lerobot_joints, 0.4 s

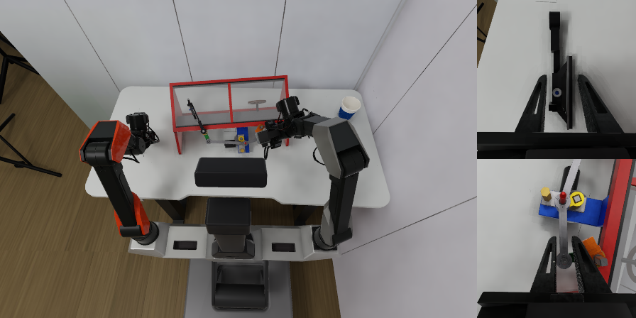R joints 23 114 -69 14 33 -86, 340 -90 95, 19 66 -72, 81 32 50, 18. L joints 3 114 -37 -32 22 3, 391 415 20, 66 42 -62, 29 -91 -31, 37. Camera -194 -37 892, 48 3 -87, 4 -100 -2
{"right_j1.pos": 23.0, "right_j2.pos": 114.2, "right_j3.pos": -68.7, "right_j4.pos": 14.2, "right_j5.pos": 32.6, "right_j6.pos": -86.1, "right_grip.pos": 18, "left_j1.pos": 3.0, "left_j2.pos": 113.9, "left_j3.pos": -37.3, "left_j4.pos": -31.9, "left_j5.pos": 21.6, "left_j6.pos": 3.4, "left_grip.pos": 36}

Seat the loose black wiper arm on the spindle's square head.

{"right_j1.pos": 22.1, "right_j2.pos": 112.7, "right_j3.pos": -69.2, "right_j4.pos": 16.3, "right_j5.pos": 33.5, "right_j6.pos": -87.0, "right_grip.pos": 17, "left_j1.pos": 3.5, "left_j2.pos": 114.6, "left_j3.pos": -37.6, "left_j4.pos": -32.5, "left_j5.pos": 21.0, "left_j6.pos": 3.8, "left_grip.pos": 37}
